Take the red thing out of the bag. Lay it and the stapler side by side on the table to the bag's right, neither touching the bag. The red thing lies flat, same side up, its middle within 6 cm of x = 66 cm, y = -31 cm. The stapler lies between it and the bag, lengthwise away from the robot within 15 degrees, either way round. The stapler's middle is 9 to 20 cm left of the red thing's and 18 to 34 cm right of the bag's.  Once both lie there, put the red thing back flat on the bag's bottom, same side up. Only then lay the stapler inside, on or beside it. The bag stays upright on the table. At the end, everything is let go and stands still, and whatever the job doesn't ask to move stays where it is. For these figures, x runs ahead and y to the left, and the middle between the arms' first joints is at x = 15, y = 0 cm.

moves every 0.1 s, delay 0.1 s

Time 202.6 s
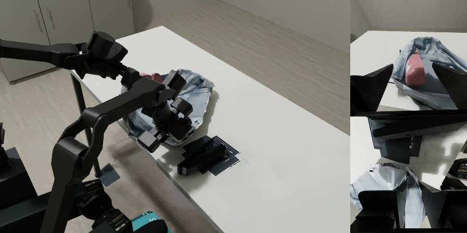C539 R494672436519593532433536435017 L462647489560552560570501429087

L500502495503501496500
L500502495502501496500
L500502496502501496500
L500502497
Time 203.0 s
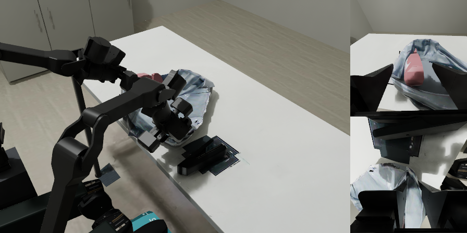C539 R494672436519593532433536435017 L462647488564547562570500428087

L501501498
L501500498
L501499498
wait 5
L500502501500500500482
L500505501500500500482
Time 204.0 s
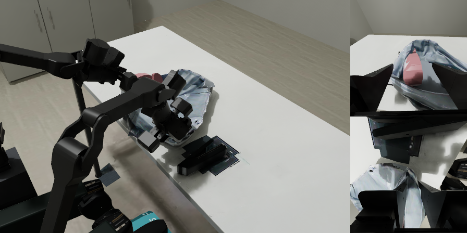C539 R494672436518593532433536435017 L462648487565545562569500428080

L499506502500500500495
L499505502501500500508
L500505501
L500506501
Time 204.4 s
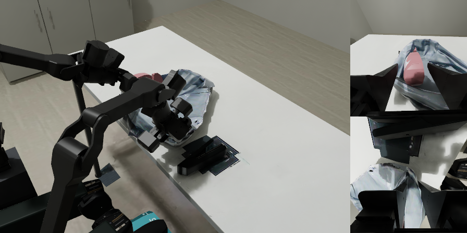C539 R494672436518593532433536435017 L462649488565544562569500428067

L500505501
L499504502
L500504502
L499506502
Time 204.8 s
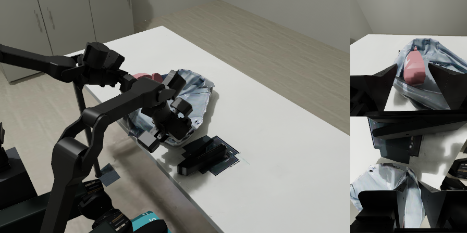C539 R494672436518593532433536435017 L462651488565544562569500428069

L499506501
L500505501
L500505501
L500505501
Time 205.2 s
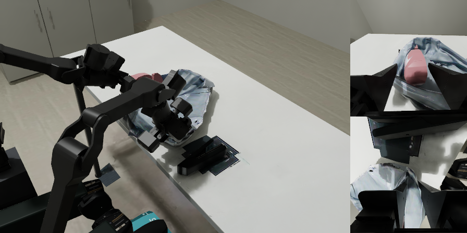C539 R494672436518593532433536435017 L462652489565544562569500428069

L499505502
L499504501
hold
hold
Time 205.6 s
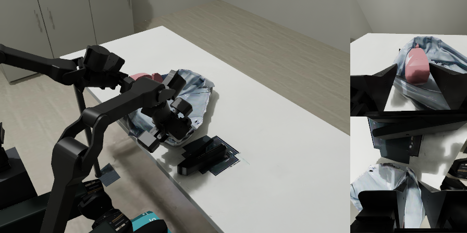C539 R494672436518593532433536435017 L462654489565544562569500428069

hold
L500501500501500501460
L500501500501500501460
L500500500500500500460
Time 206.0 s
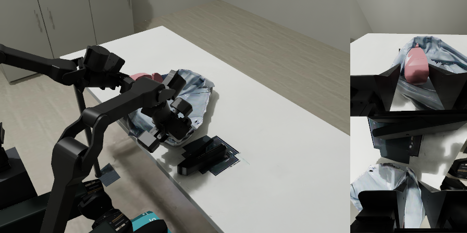C539 R494672436518593532433536435017 L462654489565544562569501427044

L500500501500500500467
L500499501500500500471
L500500500500500500471
L500500500500500500471
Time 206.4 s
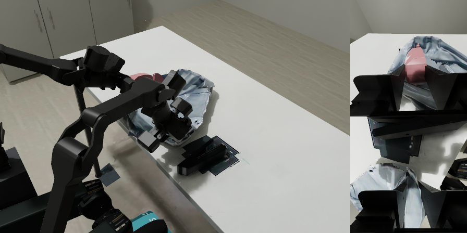C539 R494672436518593532433536435017 L462654489565544562569501427030

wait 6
L503487497
L506475494
L508465491502503500490
L507463490504505502490
L506459486506509504490
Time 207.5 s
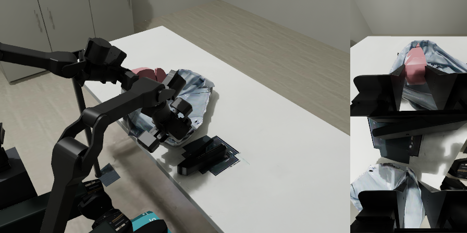C539 R494672436518593532433536435017 L464645487565545561567503426030

L505455484508513506490
L506453483509514507490
L506453483509514507490
L503472489506508504490
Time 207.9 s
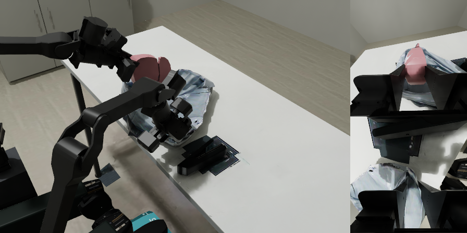C539 R494672436518593532433536435017 L467628481572545554552516416030

L500490496502503501490
hold
hold
hold
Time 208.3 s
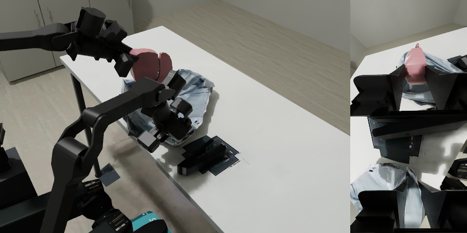C539 R494672436518593532433536435017 L468623479573545551547521414030

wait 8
R500501500500500500531
R500500500500500500531
R500501500500500500527
R500499501500500500506
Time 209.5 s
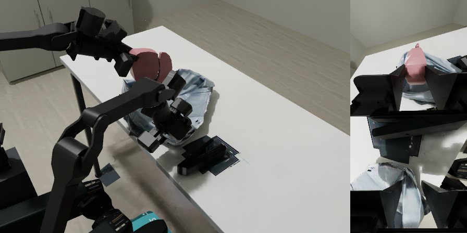C539 R494673436518593532433536435045 L468623479573545551547521414030

hold
hold
hold
hold
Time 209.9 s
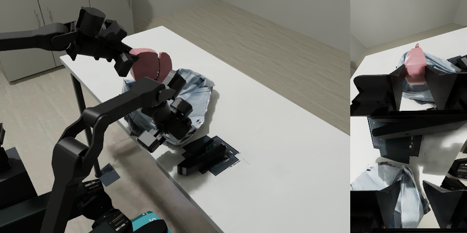C539 R494673436518593532433536435047 L468623479573545551547521414030

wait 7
R497486494
R493473489
R492465487
R492465487
R495480492
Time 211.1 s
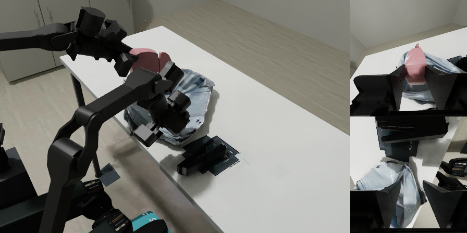C539 R492662433518593532433536435047 L468623479573545551547521414030

R499493497
hold
hold
hold
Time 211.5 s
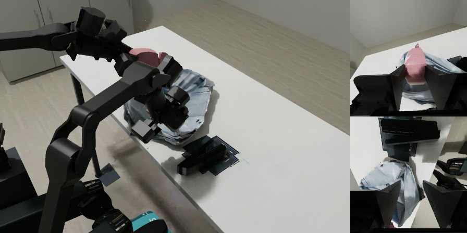C539 R491658431518593532433536435047 L468623479573545551547521414030

hold
R501498495
R503496489
R503494486500501500500
R503494486500502500500
R503494487
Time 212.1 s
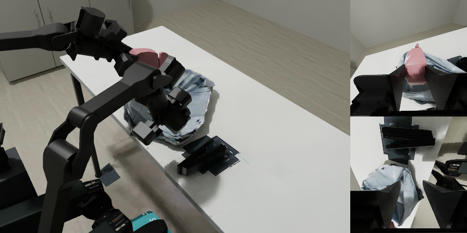C539 R492657427519593532432536436047 L468623479573545551547521414030

R503494487500502500500
R504494486
R503495488
R503495488500502500500
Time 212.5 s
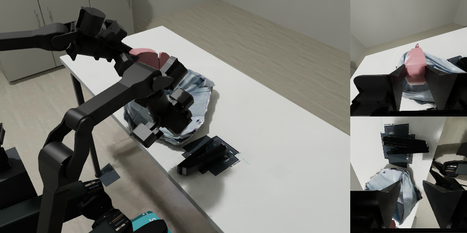C539 R494654422520593532431536437047 L468623479573545551547521414030

R503494487
R503494486
R503495486500502500500
R503495487
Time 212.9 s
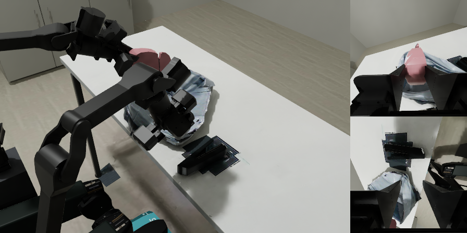C539 R495652417521593532430537439047 L468623479573545551547521414030

R503494487500502500500
R503494487
R503495488
R503495488500501500500 L502501498501501500490
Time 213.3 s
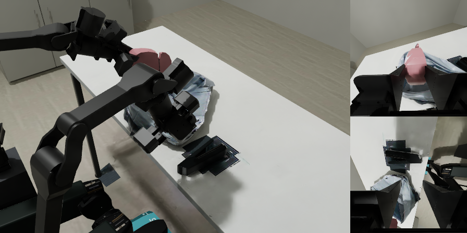C539 R497649412521592531429537440047 L468623479573545551547521414030

R503494488500502500500 L503501494503503500490
R503494487 L503500492504504500490
R504493486500502500500 L503501492505504500490
R503493487 L504500492505503500490
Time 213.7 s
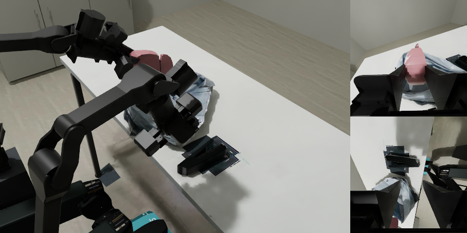C539 R498647407522593531427536442047 L469624477575543550544524413030

R504494487500502500500 L504501493504503501490
R504494487 L503500493504503501490
R503495488 L503500494503503500490
R503494488500501500500 L503501493504503500490
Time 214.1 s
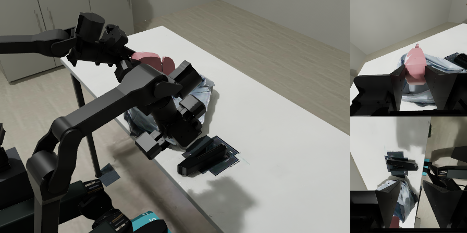C539 R500644401522593530426536444047 L471624473577541549539529413030

R503494487 L503501493504503500490
R504494487500502500500 L503501493504503501490
R504493486 L503500492504504501490
R503493487500502500500 L503500493505504500490
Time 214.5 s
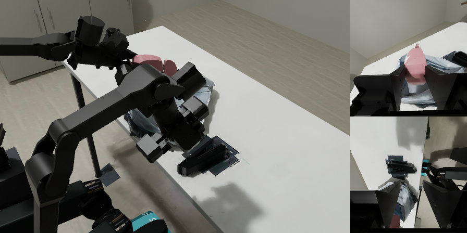C539 R501642397522593530425536445047 L472624471579539547535533413030

R503494487 L504500492505504500490
R503494487500502500500 L504500492504503500490
R503495488 L503500494503503500490
R503495488 L503501494504503501490
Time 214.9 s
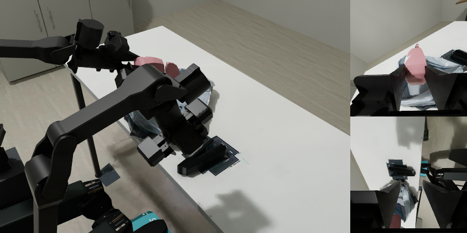C539 R502640392523593529423536447047 L473624468581537545531539413030

R503495487500501500500 L503500493504503501490
R504495487 L503501492504503500490
R504494487501502499500 L503500492504503500490
R503494487 L504501492504504501490
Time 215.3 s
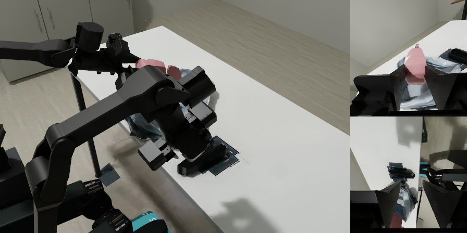C539 R504638387524593529423536448047 L474625465583535543527543414030

R503496486500502500500 L503500493504504500490
R504495486 L504500492505504500490
R504496488500502500500 L503501493504503501490
R503496490499498499539 L504500491505504501490
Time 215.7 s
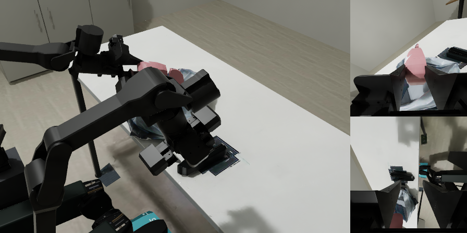C539 R505636381525592529422537450047 L476625462585533540522548415030

R502497491498494498539 L505501488506505500490
R502497491497492497525 L506502486508506500490
R503498491497493496500 L507501486508506501490
R502498494498495497500 L505500491505504501490
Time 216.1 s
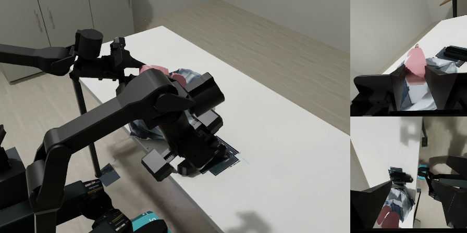C539 R507634377525592529427538442086 L478626457588530537514557419030

R502498494497495497500 L505500490505505500490
R502498493497493497500 L505502488506506500490
R502498491497492496500 L506503486508506501490
R502498491497492496500 L506502485508506501490
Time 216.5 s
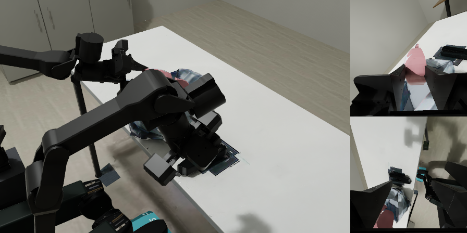C539 R507634375527592528434539436086 L480626453590528533509562422030

R502498494498494497500 L504501490505504501490
R502498495498494497500 L504502491505504501490
R502498493497493497500 L505501488506506500490
R502498492497493497500 L506502486508507500490
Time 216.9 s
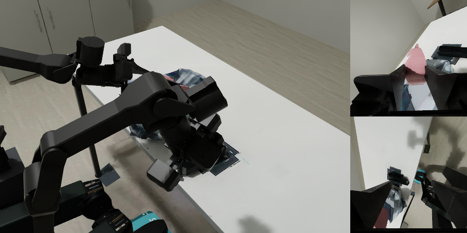C539 R508633372528592528441539429086 L482627449592527529503568427030

R503498491497492496500 L507503486508506501490
R502498494498494497500 L505502490505504501490
R502499494498495498500 L504502490505504500490
R502499494497494497500 L505502489506505500490
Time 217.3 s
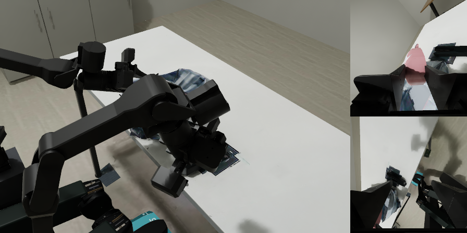C539 R509632369530592527450539422086 L484628443594526524496574433030

R502498493497493497500 L506503486507505500490
R502499493497493497500 L506503486507505501490
R502498493498494497500 L505502488506505500490
R501499494498494497500 L505503488506503499490
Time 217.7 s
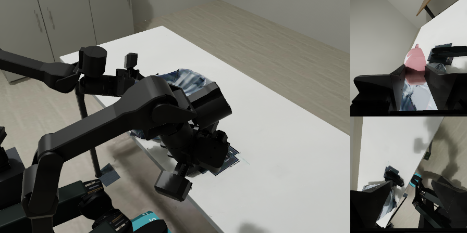C539 R510631366531591527459538417086 L487630438595525519491580441030

R501499495498495498500 L506503487505502499490
R502499495498495498500 L506504486505502499490
R502499496498495498500 L506504488505502499490
R501499495498495498500 L506504488506501499490
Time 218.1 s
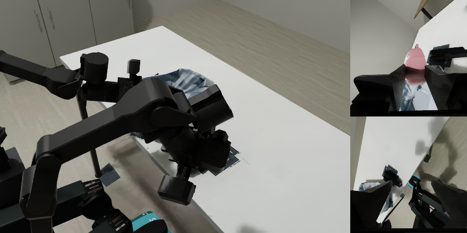C539 R511631364532591527467537413086 L489631433596522517490584447030

R501499495498496497500 L506505486506501499490
R501499495498496498500 L505503487506502499490
R501499496499497498500 L503501491504502499490
R502499496499496498500 L504504491504501499490
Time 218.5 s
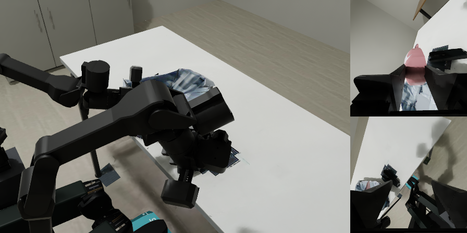C539 R511631362533591527473536411086 L491633428597520516489588454030

R501500496498496498500 L505504489504501499490
R501499496498495498500 L505505486505502499490
R501500495498495498500 L505505488506502499490
R502498495498496498500 L506503488505501498490
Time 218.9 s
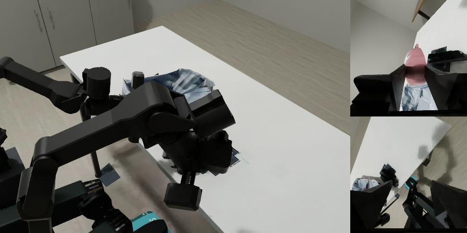C539 R512630361534590527479535409086 L493634423597518514489591459030

R502499496499496498500 L506505488505501499490
R502499495499495498500 L505504486505501499490
R501501496498496499500 L504502490504501499490
R501499496498497498500 L504503490504501499490
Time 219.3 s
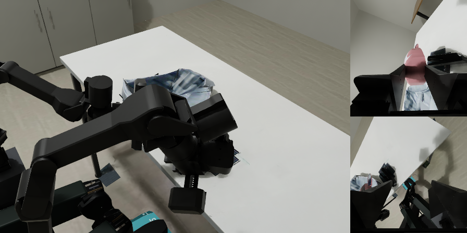C539 R512630358534590528486534407086 L495637418598516513490593466030

R501499496499496498500 L505504490505502498490
R501499495498495498500 L505504488506502498490
R501499495498495498500 L505505487506502499490
R502499496498496498500 L505505487505502499490
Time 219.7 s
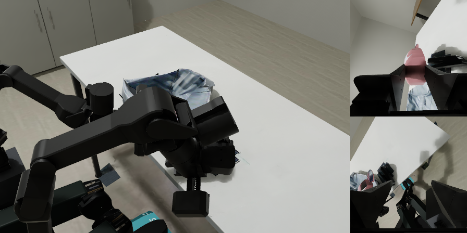C539 R513630357535589528492532406086 L497638414598513512491596473030

R502500496498496498500 L505504487505501499490
R501499495498495498500 L506505486505501499490
R501499496499496498500 L504503490504501499490
R501499496499497498500 L504503490504502499490
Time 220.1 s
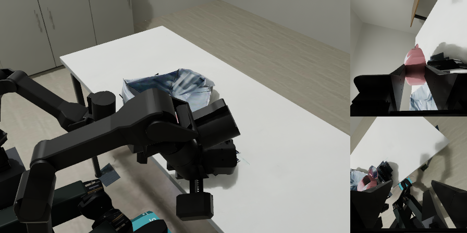C539 R513629355536589528499530405086 L499641409599511510491597479030

R501500496498496498500 L505503489505502498490
R502499495498495498500 L505504487505502498490
R501499495498495498500 L505505487506501499490
R502499496499495498500 L505504487506501499490
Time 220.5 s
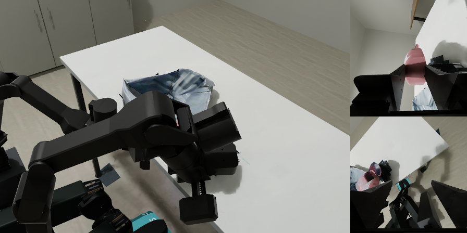C539 R514629353537589528506528404086 L501643403599509508492599487030

R502500495498496498500 L506505488505501499490
R501499495498495497500 L506504488505502498490
R501500497499497498500 L504502492504501499490
R501500497499496499500 L503504492504501499490
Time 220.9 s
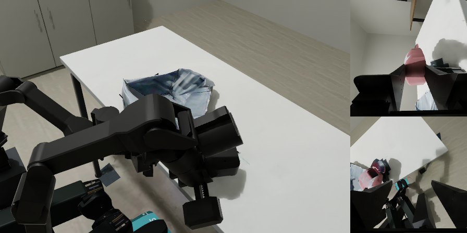C539 R515629351538588529512526404086 L503645399600507506493600493030

R502499495498496498500 L504506490505502498490
R502498494498495497500 L505507488506502498490
R502500494498494498500 L505507488507502499490
R501500494498494498500 L505506488506502498490
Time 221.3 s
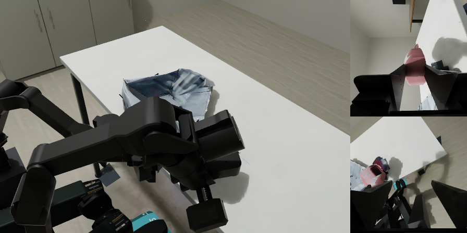C539 R515628349539588529519524405086 L505647395600505504495600501030

R502499494498494497500 L505506488506502498490
R501500496498496498500 L503505492504502499490
R501500497498497499500 L503505494
R501499497498497498500 L504509493
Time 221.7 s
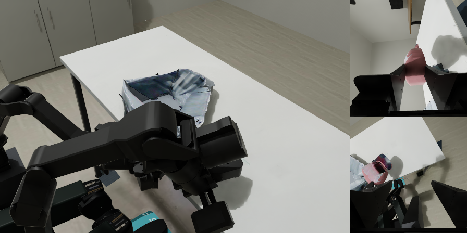C539 R516628347539587530526521406086 L506650391600503501496600508030

R501499496499496498500 L505511493
R501500495498495498500 L504512492
R502499496498495498500 L504510491
R502499496498496498500 L504510491501500499490
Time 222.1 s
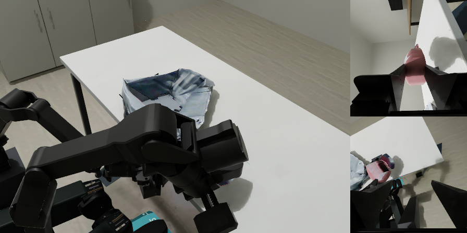C539 R516628345540587530532518407086 L508655388600504501496600508030

R501499495499496498500 L504511492
R501499496499496498500 L504509494
R502500496498496498500 L503511495
R501499496498496498500 L503511496
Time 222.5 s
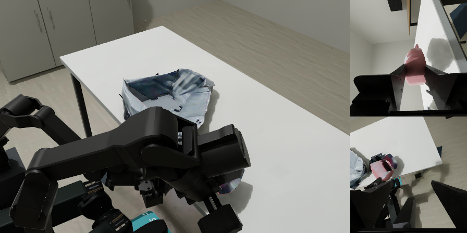C539 R517627344540586531538515409086 L509660385600503501497600509030

R501499495499496498500 L503512496
R501499496499497498500 L503511496500501500490
R501499497499497499500 L502510497
R501500497499497499500 L502509498
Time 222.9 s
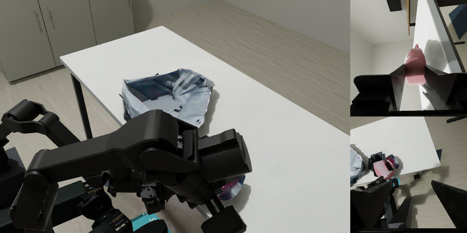C539 R517627342541585532543513410086 L510664384600503501497600509030

R501500497499497499500 L502507497
R501501497499498499500 L501507497
R501499498499498499500 L501506498
R501500498499498499500 L502505499
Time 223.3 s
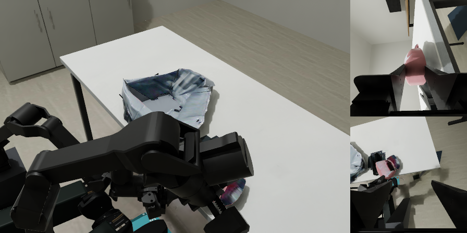C539 R518627341541585532546511412086 L511668383600503500497600509030

R501500498 L502505498
R500500498499498500500 L501504498
L501504499
L501502500
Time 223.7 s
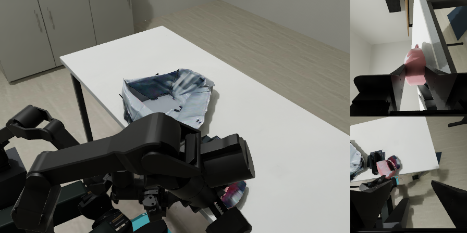C539 R518627340541585532549509413086 L511670382600503500497600509030

R501500498499498499500
R502499496499497498500
R502500496498496498500
R502500496498496498500
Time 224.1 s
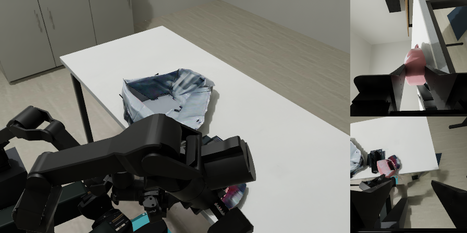C539 R518627339541585533551508414086 L511671382600503500497600509030

R501499496499496498500
R501499496498496498500
R501499496498496498500
R501499496498496498500
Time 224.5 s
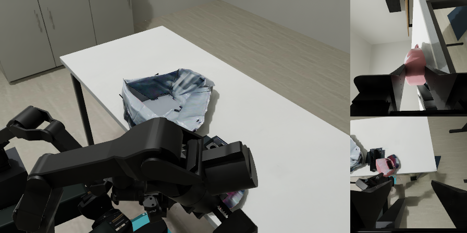C539 R519626338542584533556504417086 L511670382600503500497600509030

R501500496498496499500
R500500497
hold
hold
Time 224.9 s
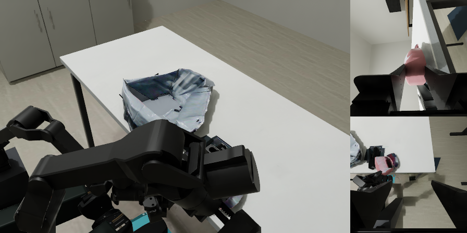C539 R519626336542585533559502419086 L511670382600503500497600509030

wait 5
L500503500
L500505500
L500506500
L500506500
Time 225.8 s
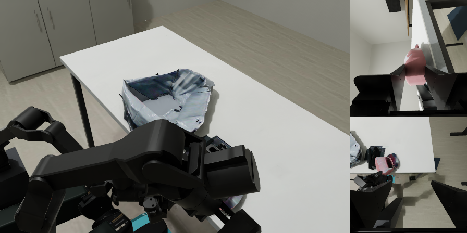C539 R519626336542585533559502419086 L511672382600503500497600509030

L500504500
L500504500
L500503500
L500503500
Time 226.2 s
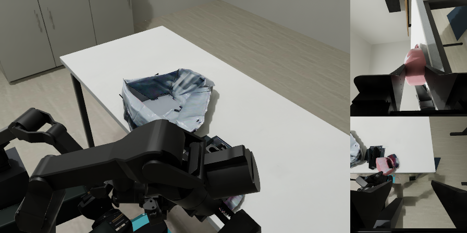C539 R519626336542585533559502419086 L511673382600503500497600509030

L500504500
L500504500
L500504500
L500504500
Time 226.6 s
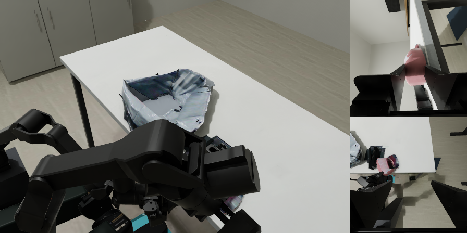C539 R519626336542585533559502419086 L511675382600503500497600509030

L500503500
L500505500
L500503500
hold
